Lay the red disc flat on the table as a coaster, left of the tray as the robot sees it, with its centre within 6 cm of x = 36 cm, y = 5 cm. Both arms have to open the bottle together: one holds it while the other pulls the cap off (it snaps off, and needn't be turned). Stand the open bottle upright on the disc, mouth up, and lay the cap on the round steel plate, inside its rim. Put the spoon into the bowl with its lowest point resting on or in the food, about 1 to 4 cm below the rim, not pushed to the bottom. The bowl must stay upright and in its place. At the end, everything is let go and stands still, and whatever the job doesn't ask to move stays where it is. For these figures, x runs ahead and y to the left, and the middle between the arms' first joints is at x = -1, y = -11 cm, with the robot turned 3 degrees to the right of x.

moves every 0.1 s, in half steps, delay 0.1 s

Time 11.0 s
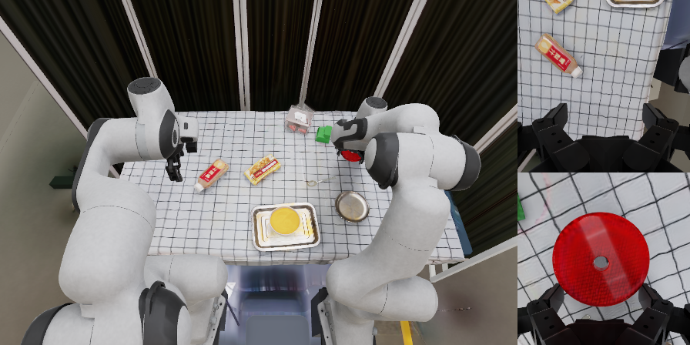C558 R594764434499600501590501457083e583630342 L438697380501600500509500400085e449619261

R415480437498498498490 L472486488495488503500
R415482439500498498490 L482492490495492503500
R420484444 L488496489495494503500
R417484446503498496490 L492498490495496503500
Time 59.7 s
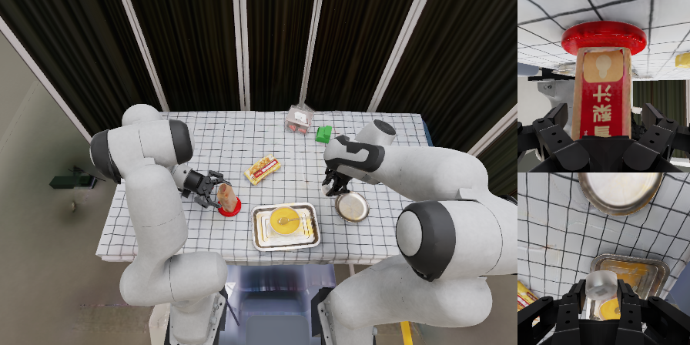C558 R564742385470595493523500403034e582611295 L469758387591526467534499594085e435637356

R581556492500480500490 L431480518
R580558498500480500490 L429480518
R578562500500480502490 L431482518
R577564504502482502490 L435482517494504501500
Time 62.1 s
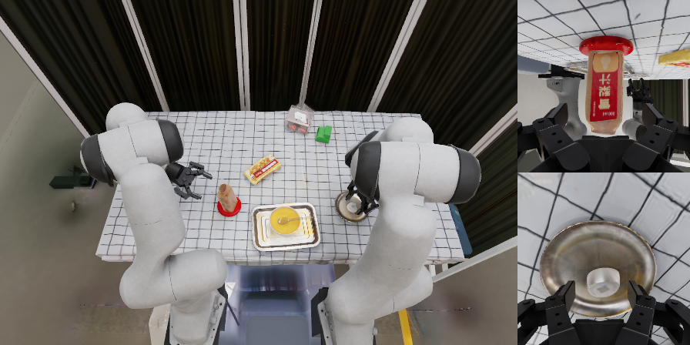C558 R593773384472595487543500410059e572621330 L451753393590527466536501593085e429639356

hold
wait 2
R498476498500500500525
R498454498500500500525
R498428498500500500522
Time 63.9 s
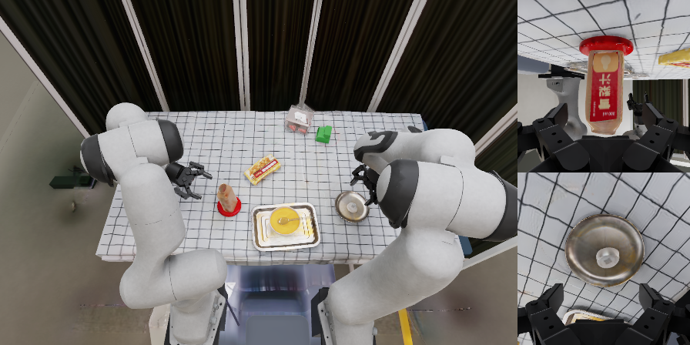C558 R594753386473596488544501410084e579613312 L451753393590527466536501593085e429639356

R492474480
R494480480
R494484480
R494486480
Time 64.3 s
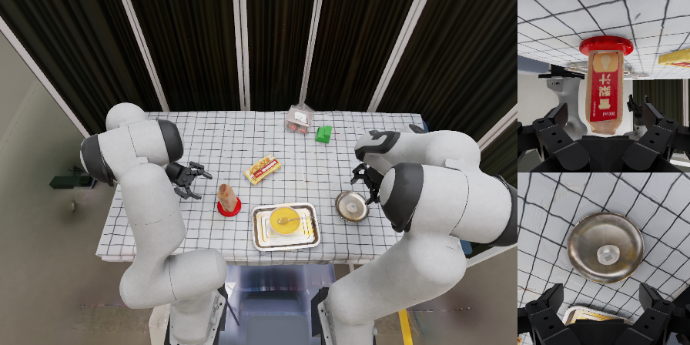C558 R594751386473596489544502410084e580613310 L451753393590527466536500593085e429639356

R496488481
R495488485
R494490491
R495494495
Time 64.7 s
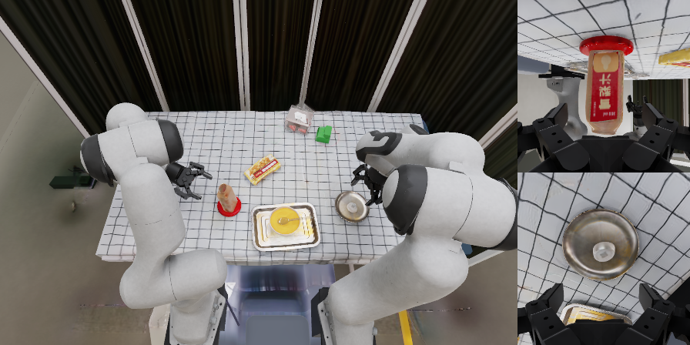C558 R594750384472595487543500410084e580612308 L451753392590527466536500593085e429639356

R496498499
hold
hold
R504504501
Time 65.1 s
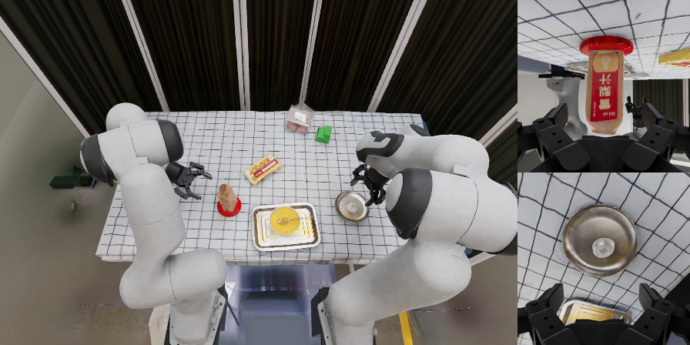C558 R593750383472595487543500410084e581612306 L451753392590527466536500593085e429639356

R504504501
R504504501
R504504503
R504502503
R504502503
R504502503
R504502503
R504502503
R504502503
R504502503
R504502503
R504502503
R503500505
R501500504
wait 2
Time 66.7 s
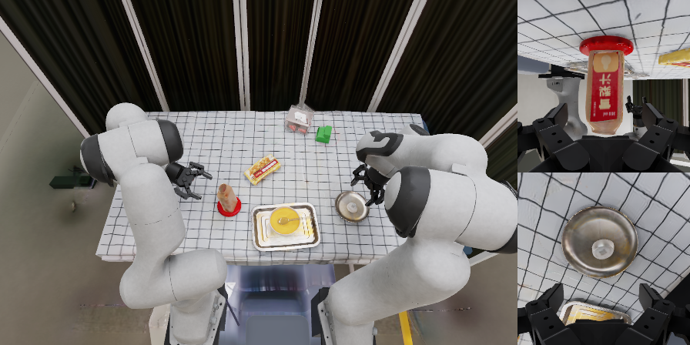C558 R593750384472595487543500410084e581612307 L451753392590527466536500593085e429639356

done
